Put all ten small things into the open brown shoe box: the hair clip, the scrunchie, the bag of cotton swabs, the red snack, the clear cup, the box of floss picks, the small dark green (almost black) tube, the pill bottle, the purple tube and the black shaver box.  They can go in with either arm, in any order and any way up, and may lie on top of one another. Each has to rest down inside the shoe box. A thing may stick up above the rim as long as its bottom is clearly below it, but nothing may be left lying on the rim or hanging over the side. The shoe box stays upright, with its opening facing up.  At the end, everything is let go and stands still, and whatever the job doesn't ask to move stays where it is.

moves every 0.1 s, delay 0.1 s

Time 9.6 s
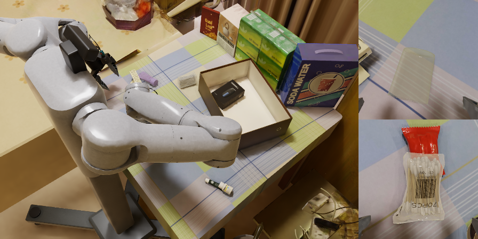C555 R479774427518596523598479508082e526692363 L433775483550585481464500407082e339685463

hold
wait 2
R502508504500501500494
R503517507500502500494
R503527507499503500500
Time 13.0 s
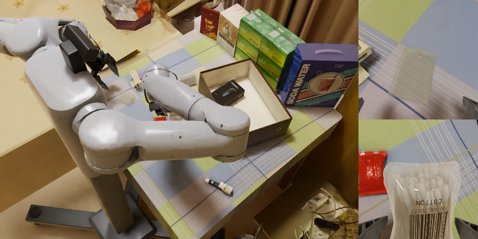C555 R503761437521594525596475511054e529676358 L433775483550585481464500407082e339685463

R571489513502498495490e502481483
R571491512501498495490e501475491
R573489513501497494490
R572488513502497494490
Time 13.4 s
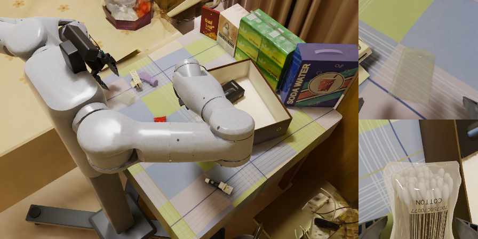C555 R530757443525592529594469516054e530669354 L433775483550585481464500407082e339685463

R571489512502497494490
R571489513501497494490e496474515
R570489514501496494490e496477521
R570487515501496493490
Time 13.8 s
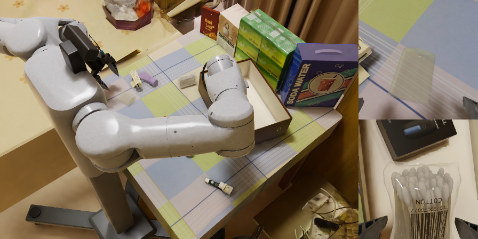C555 R557754448529590533590463522054e529663358 L433775483550585481464500407082e339685463

R567490513501497495490
R556502511501498496490
R546513509500498496490
R530531506499498498490
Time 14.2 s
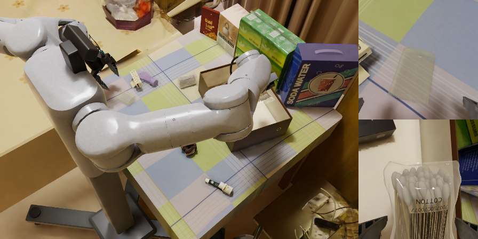C555 R581753453533587536587457525054e528664367 L433775483550585481464500407082e339685463

R522540504500499498490
R509556501
R502566499499499499490
R498563499
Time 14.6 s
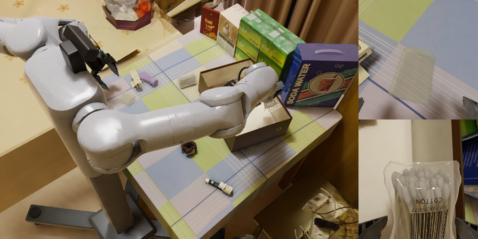C555 R587772454535586537585454526054e525677375 L433775483550585481464500407082e339685463

R497554498
R497536499
R497525499
R499511500
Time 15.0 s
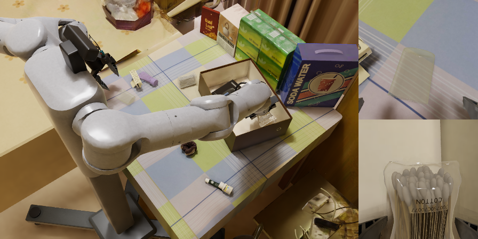C555 R587787454535586537585455526054e521690381 L433775483550585481464500407082e339685463

R499505499
hold
hold
R500500500500500500514
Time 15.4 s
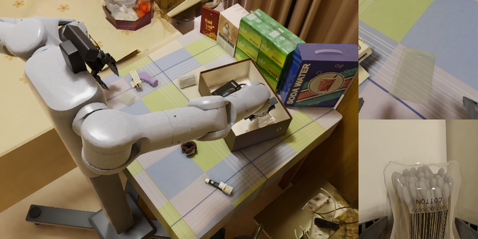C555 R587788454535586536585455526054e520691382 L433775483550585481464500407082e339685463

R500499500500500500510
R500491499500500500508
R501482499
R504462499
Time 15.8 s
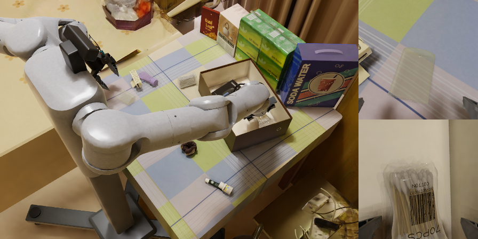C555 R586786454534587536585455527064e522687380 L433775483550585481464500407082e339685463

R504448500
R503440496500499501500
R500440491499497502500
R496452480497495502500
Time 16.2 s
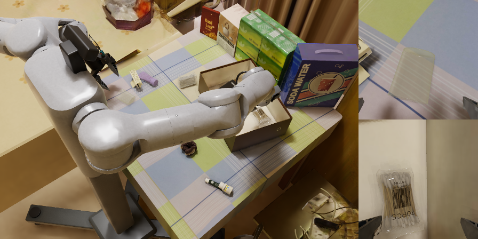C555 R585766452531588536586458530064e526673372 L433775483550585481464500407082e339685463

R492463471496493503500
R486481456495491506500
R483490448495489507500
R479499438494487509500
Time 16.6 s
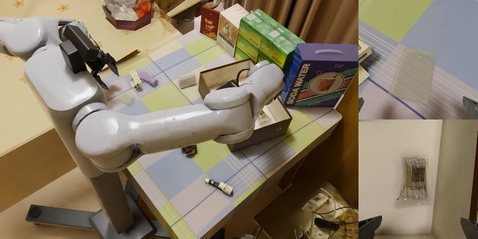C555 R578757437519593532583467545064e528661359 L433775483550585481464500407082e339685463

R476502435494485510500
R476504433495485511500
R475505434496484511500
R476505434497484511500e495503457
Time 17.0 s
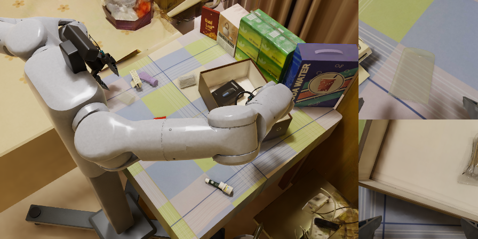C555 R567759411497596527573484567064e528657342 L433775483550585481464500407082e339685463

R475505435497484512500e494507458
R475507436499486512500
R475508437500488511500
R478516444500491509500
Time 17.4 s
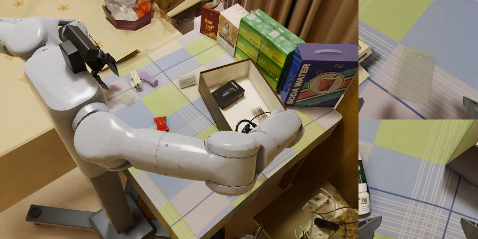C555 R555762385475595521556497582064e525659328 L433775483550585481464500407082e339685463

R482522454500493506500
R486532468500496504500
R490539479500498503500
R494533488
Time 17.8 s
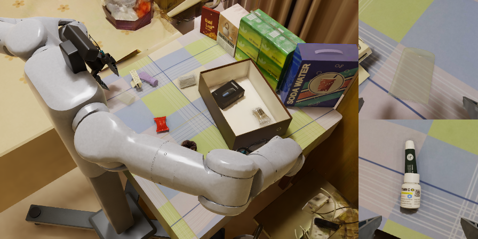C555 R550773372469593520550499587064e524663323 L433775483550585481464500407082e339685463

R497525494
R499512499
R499504500
hold
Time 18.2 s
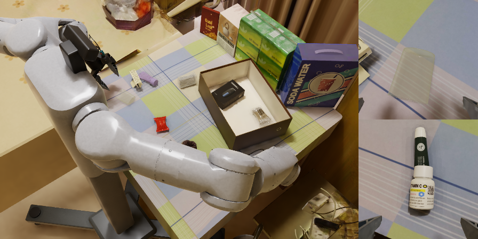C555 R549779370467593518550500587064e525667326 L433775483550585481464500407082e339685463

hold
R496511503500501500500
R491522505500502500500
R488525504
R490523503
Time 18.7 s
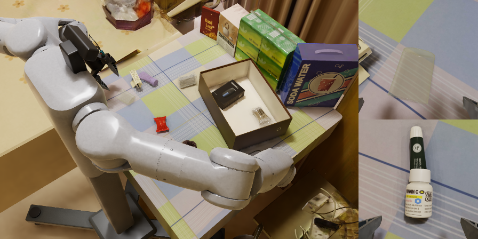C555 R546786372468593519551500586064e526669328 L433775483550585481464500407082e339685463

R493519503
R494516502
R495514502
R495514502
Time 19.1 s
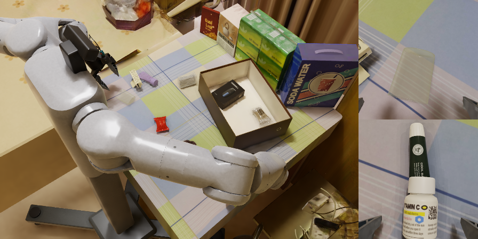C555 R544792373468593519551500586064e527672331 L433775483550585481464500407082e339685463

R497508501
R499503500
hold
hold
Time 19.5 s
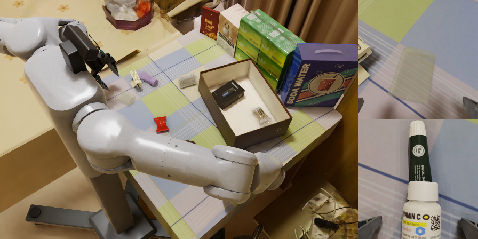C555 R543794374468593519551500586064e528673332 L433775483550585481464500407082e339685463

R501500500500501500460
R501500500500501500460
R500500500500500500460
R500500500500500500469
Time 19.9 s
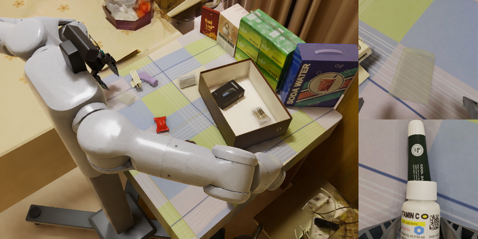C555 R543794374468593519552500586028e528673332 L433775483550585481464500407082e339685463

R500500500500500500473
R500500500500500500473
R500500499500500500473
R500493499
R500485500
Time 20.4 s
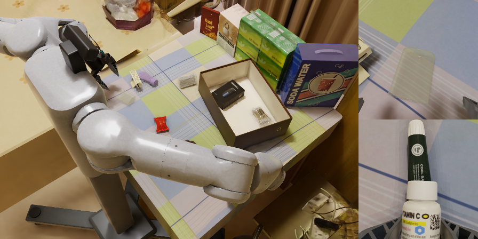C555 R543793374468593519551500586027e527672330 L433775483550585481464500407082e339685463

R501468500
R502455500
R504444505502502498490
R505439509502503497490
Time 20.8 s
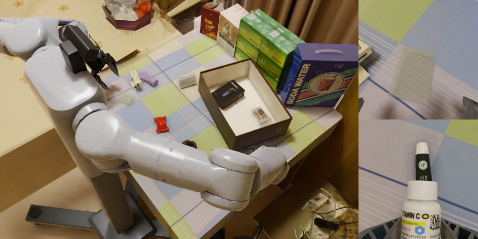C555 R543778373468593518552502586027e524665324 L433775483550585481464500407082e339685463

R508445520503505495490
R511455529503507494490
R513468540503508493490
R516478549503508492490
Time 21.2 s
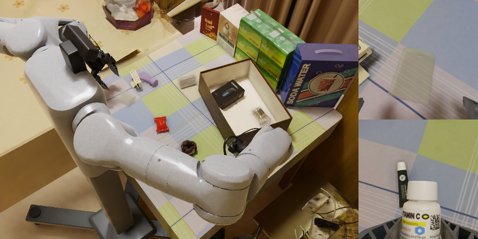C555 R547761383477595523560495580027e522659319 L433775483550585481464500407082e339685463

R517488559503509491490
R518494564503511490490
R518498564503512490490e513502537
R518498565504513490490e511506538
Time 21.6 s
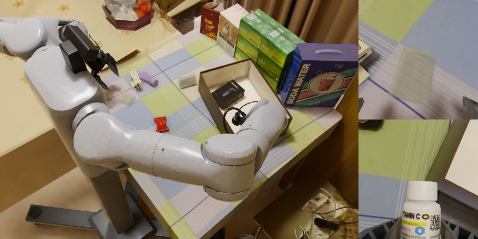C555 R556756408496595530571482568027e525657331 L433775483550585481464500407082e339685463

R517499566505513490490
R516499565505513490490
R516499566507512490490
R516499566507512490490
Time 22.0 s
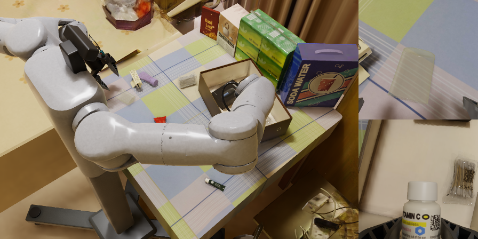C555 R565755435517591537580465549027e529660347 L433775483550585481464500407082e339685463

R516501565507512492490
R515501567508510492490
R513509557506508493490
R509517549505507495490
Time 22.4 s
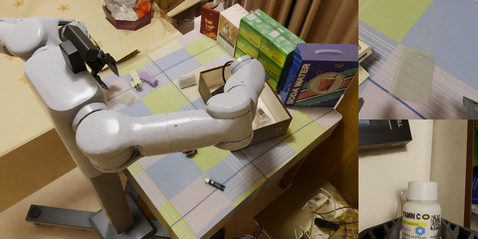C555 R573754460535584543581450531027e528668365 L433775483550585481464500407082e339685463

R507530536504506497490
R504539528504505497490
R500553515503503498490
R497563507502502499490
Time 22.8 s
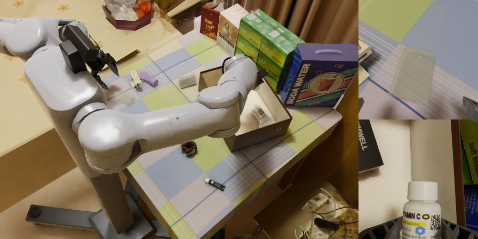C555 R577768472542579545580444522027e523680378 L433775483550585481464500407082e339685463

R497560500
R496553499
R497535500
R496524499
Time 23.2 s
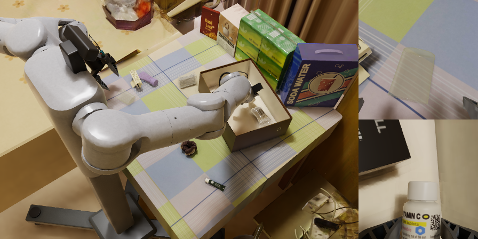C555 R576788471543578545580444521027e517694385 L433775483550585481464500407082e339685463

R498511501
R499505500
hold
hold
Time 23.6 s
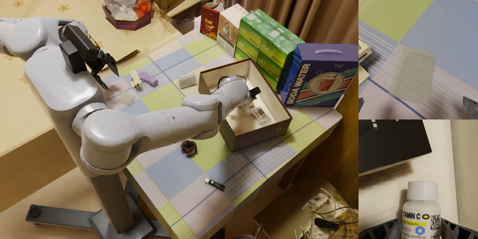C555 R576790472543578545580444521027e514697387 L433775483550585481464500407082e339685463

hold
R500499500500499501514
R500499500500499501513
R501490499500500500511
R502483499
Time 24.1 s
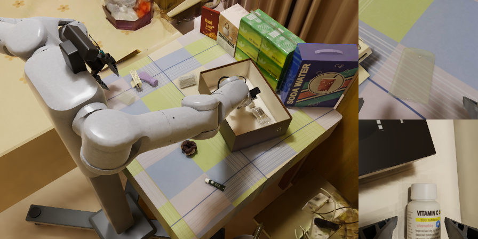C555 R575790472542579545581445522039e516695386 L433775483550585481464500407082e339685463

R504466500
R504453500
R503443496499499500500
R501441491498498500500
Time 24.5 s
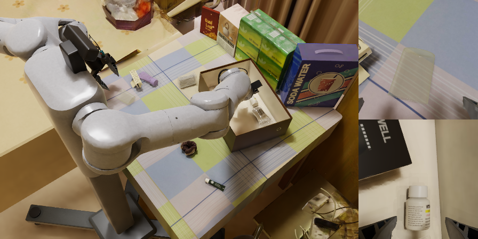C555 R574775471541580544581446523039e522684380 L433775483550585481464500407082e339685463

R496450481496496501500
R492460472495494502500
R487474458493492503500
R483481450492491504500
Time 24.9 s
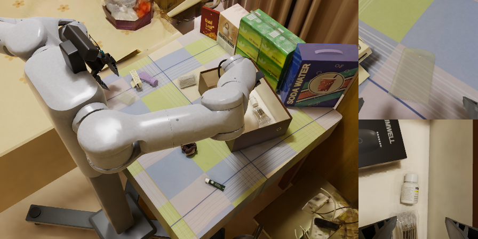C555 R569760461534585541580451535039e527670368 L433775483550585481464500407082e339685463

R479489442490490505500
R478491440490488506500
R477493439490487507500
R477493439490486507500
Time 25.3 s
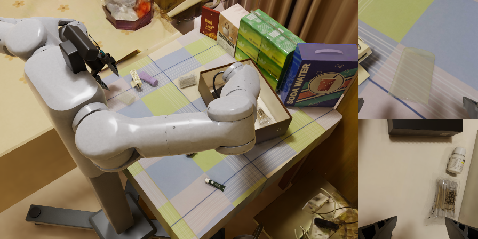C555 R559758437519593532575465556039e529659352 L433775483550585481464500407082e339685463

R476493439491485508500
R476493439491486508500
R476493440492486508500
R475493442494486509500
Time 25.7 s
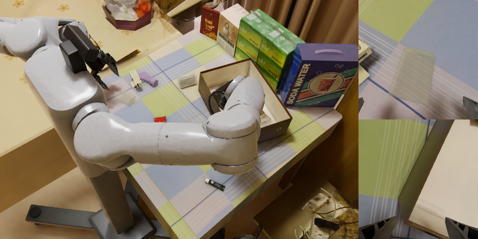C555 R547756412501598520563483576039e526653336 L433775483550585481464500407082e339685463

R476495442495488509500e487503453
R476496442495489508500e485509452
R478505451497491507500
R481513460499493506500
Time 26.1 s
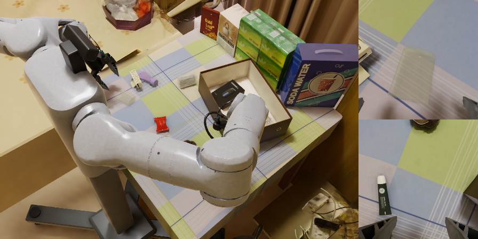C555 R538756389487599512549496587039e522655322 L433775483550585481464500407082e339685463

R485526470499495505500
R488535478499497504500
R492542487499498503500
R495545492
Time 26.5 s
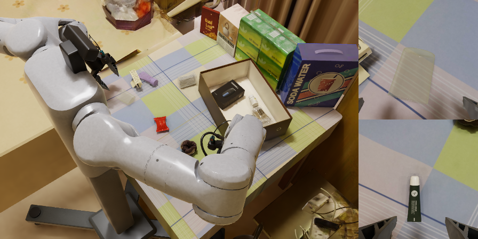C555 R533769380482598510544499590039e521659318 L433775483550585481464500407082e339685463

R497534495
R497523497
R499511500
R499504500
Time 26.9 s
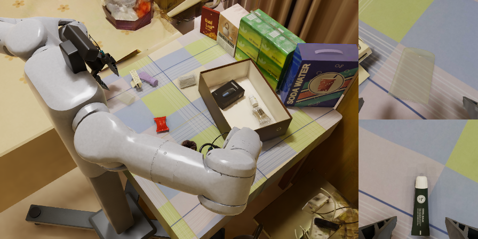C555 R533779379481598509544500590039e524662322 L433775483550585481464500407082e339685463

hold
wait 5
R499509501
R498517502
R495526501
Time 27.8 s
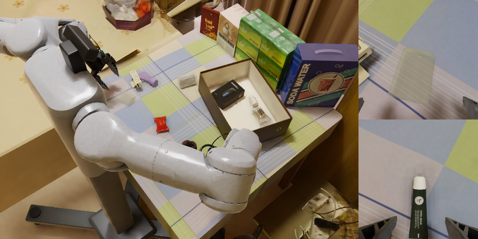C555 R533782380481598510544499590039e525663325 L433775483550585481464500407082e339685463

R493530501
R493526499
R495519499
R497514500
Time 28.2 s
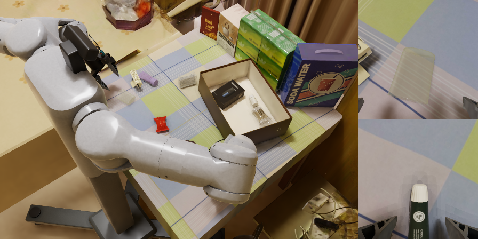C555 R531792381481598510544500590039e527667330 L433775483550585481464500407082e339685463

R497512501
R498507500
R499502499
hold
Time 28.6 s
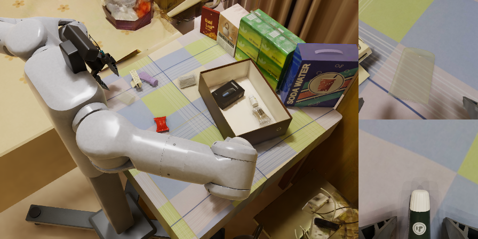C555 R530795381481598509544500590039e528669332 L433775483550585481464500407082e339685463

hold
R500500500500500499461
R500500500500500499461
R500500500500500500475
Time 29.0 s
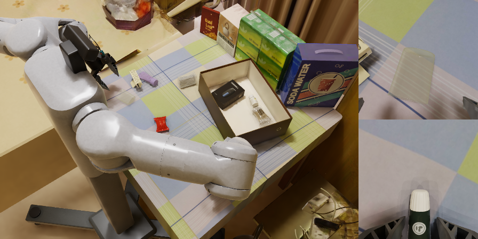C555 R530795381481598509543500590016e528669332 L433775483550585481464500407082e339685463

R501500499500500500484
R500500499500500500484
R500500500500500500484
R500491499
R500482499
R502466501
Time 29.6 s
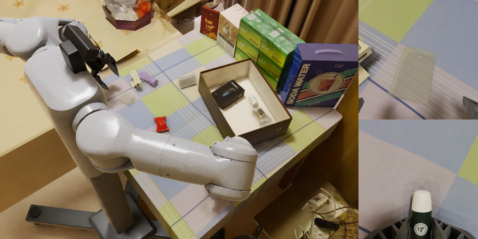C555 R530792381481598509543500590016e527667330 L433775483550585481464500407082e339685463

R503453503
R510446512501506498490
R516445519501510496490
R524452531502514495490
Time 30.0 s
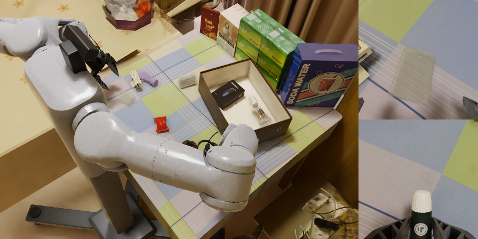C555 R532773383483598509550501587016e524660324 L433775483550585481464500407082e339685463

R530460540502516494490
R536470546501519493490
R538475550502522493490
R539479552503523493490e509500532
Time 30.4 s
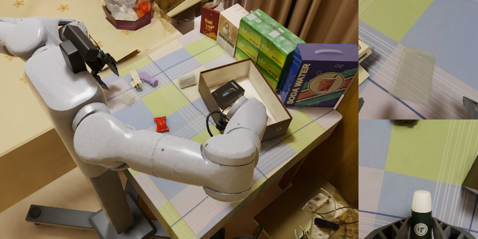C555 R546759401495599515573493568016e525656330 L433775483550585481464500407082e339685463

R539481552503523493490
R538482552504524494490
R537482552505523494490
R534488548505520495490
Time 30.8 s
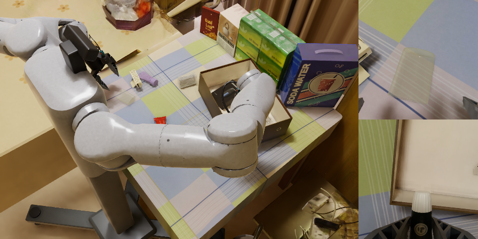C555 R563751422511597520591482537016e528657343 L433775483550585481464500407082e339685463

R530495544505517496490
R522510534504513497490
R516521527504510498490
R509540515503510499490
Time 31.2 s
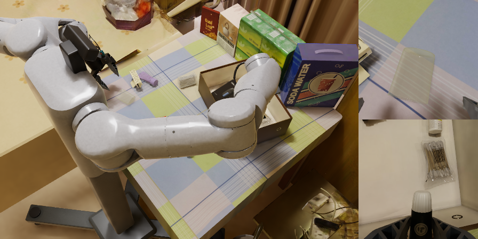C555 R573752437520595524595475516016e529664355 L433775483550585481464500407082e339685463

R505552509503511499490
R498565501501506501490
R496570499
R496564498
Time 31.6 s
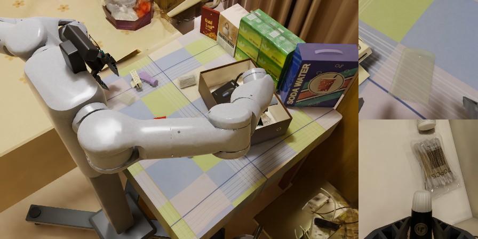C555 R576775439524594526596474507016e529676361 L433775483550585481464500407082e339685463

R496556498
R497538499
R497526499
R499512500
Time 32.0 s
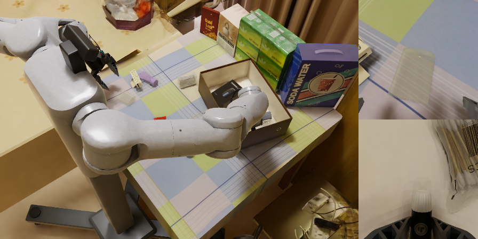C555 R575791439523594525596474507016e527686367 L433775483550585481464500407082e339685463

R499505500
hold
hold
hold
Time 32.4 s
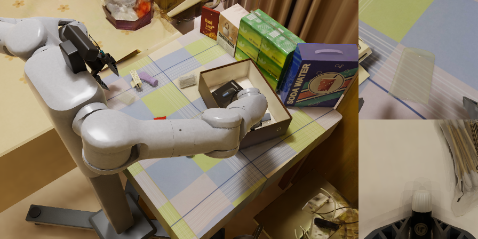C555 R575792439523594525596474507016e526688367 L433775483550585481464500407082e339685463

R499500499500500500528
R499499499500500500528
R500490499500500500522
R501482499500501500505
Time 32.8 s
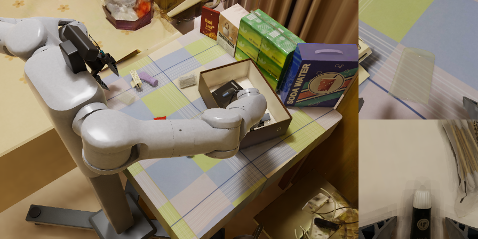C555 R574791439523594525596475507043e527686366 L433775483550585481464500407082e339685463

R503462500
R503448501
R501437502
R497436501
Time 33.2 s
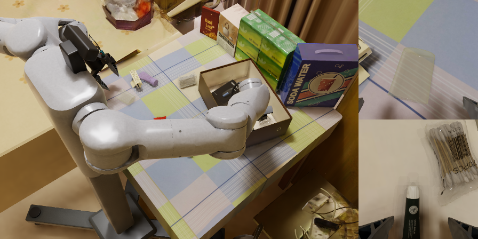C555 R574774438523594524597475506043e529677361 L433775483550585481464500407082e339685463

R486447502501499501500
R478458502
R462475501500498501500
R453486501500497502500
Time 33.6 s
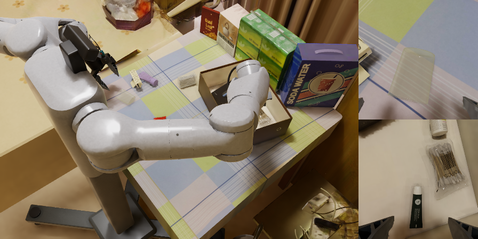C555 R565758439522594524597475507043e530668355 L433775483550585481464500407082e339685463

R439499501500497503500e500493492
R434505501499497503500e500496497
R430509499498495503500
R429509501499496503500
